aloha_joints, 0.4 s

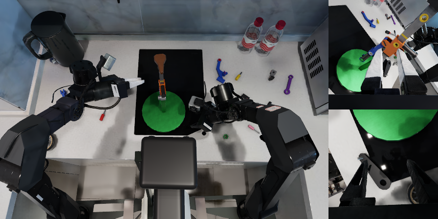R joints 19 100 -59 16 21 -41, 317 -149 88, 12 52 -84, 89 -42 -14, 56. L joints -23 97 -72 -10 -39 -16, 405 62 271, 34 -88 -32, -62 -47 63, 18. Camera 74 -20 929, 32 0 -95, -4 -100 -1
[-0.397, 1.688, -1.252, -0.169, -0.688, -0.280, 0.17, 0.326, 1.753, -1.022, 0.277, 0.364, -0.719, 0.55]

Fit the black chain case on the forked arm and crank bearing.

[-0.397, 1.688, -1.252, -0.169, -0.688, -0.280, 0.17, 0.341, 1.659, -0.857, 0.295, 0.162, -1.366, 0.56]
